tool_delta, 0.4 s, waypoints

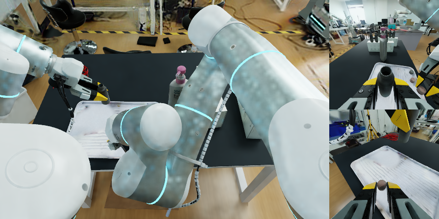R -180 670 406, -51 72 46, 69 3 72, 23. L -219 578 542, 77 63 12, 16 -1 -99, 33. Camera 757, 0 78 63, 100 -1 0

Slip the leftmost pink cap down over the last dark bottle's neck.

R532562457543505455484 L500500500500500500481
